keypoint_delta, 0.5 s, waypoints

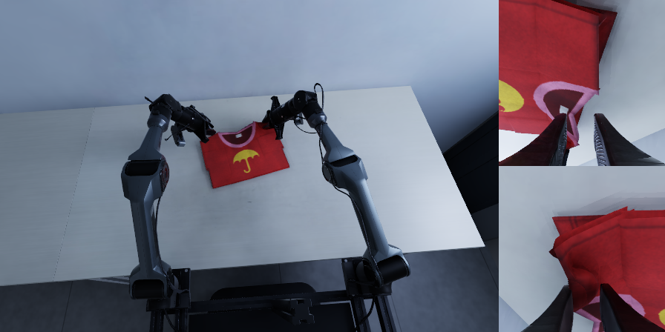R 52 846 609, -53 83 17, 8 25 -96, 22. L -157 810 562, 52 83 18, -40 5 92, 22. Camera 897, -1 89 45, 100 2 0

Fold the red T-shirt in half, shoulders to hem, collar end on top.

R487482515511474559501498541 L491501517468506524488510508
